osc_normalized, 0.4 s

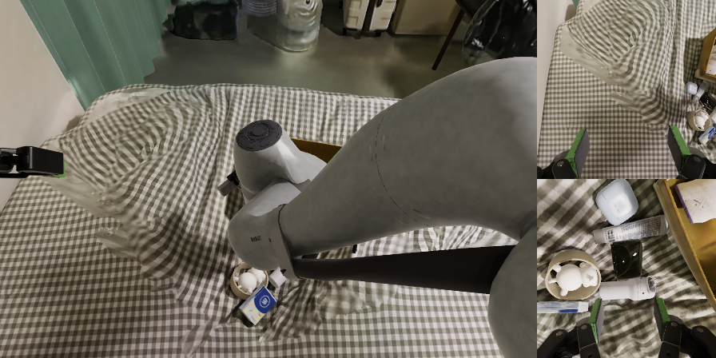R 384 -23 97, -2 -8 -100, 69 -72 4, 61. L 351 324 426, 50 0 -87, 1 -100 0, 88. Camera 53 3 834, 55 -2 -83, -4 -100 0

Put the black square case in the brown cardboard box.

[0.000, -0.004, 0.006, 0.009, -0.003, -0.014, -0.37, 0.000, 0.000, 0.000, 0.000, 0.000, 0.000, -1.00]
